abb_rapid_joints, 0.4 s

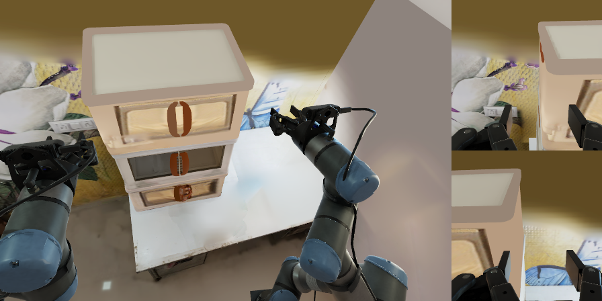R joints -37 -70 -66 -67 51 14, 460 -271 860, 93 19 -30, 20 -98 0, 59. L joints -105 -67 -68 -65 115 -10, 351 270 859, 93 18 -31, 20 -98 1, 59. Camera -12 3 1342, 56 -16 -81, -9 -99 13
T_ROB_R: MoveAbsJ [-36.7,-70.4,-66.0,-66.8,50.6,14.4], vmax, fine, tool0;
T_ROB_R: g_MoveTo 58.6;
T_ROB_L: MoveAbsJ [-105.2,-67.2,-67.5,-65.1,115.3,-9.8], vmax, fine, tool0;
T_ROB_L: g_MoveTo 58.7;

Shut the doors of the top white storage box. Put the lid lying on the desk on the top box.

Stop;
